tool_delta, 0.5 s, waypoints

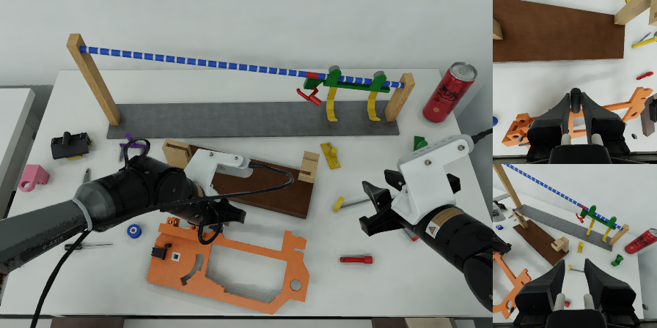R 197 501 251, -25 60 76, 91 -12 40, 31. L -58 627 249, 30 94 15, 92 -24 -32, 18. Camera 705, -1 87 50, 100 1 0

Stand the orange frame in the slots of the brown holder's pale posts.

R500500500500500500499 L511504497499507502482
